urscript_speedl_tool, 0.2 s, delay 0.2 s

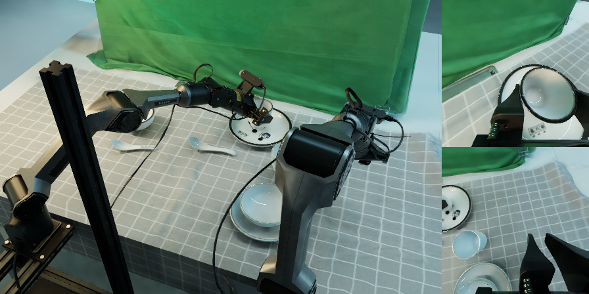R 322 706 743, 28 85 45, 86 0 -52, 27. L 114 777 1010, 63 64 44, 58 0 -82, 74. Camera 838, 0 67 74, 100 0 0

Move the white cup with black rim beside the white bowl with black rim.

speedl(in_tool([0.000, 0.000, 0.000, 0.00, 0.00, 0.00]), a=5) # right
rq_move(183) # right
speedl(in_tool([0.038, -0.003, -0.036, 0.00, -0.01, 0.00]), a=5) # left
rq_move(127) # left
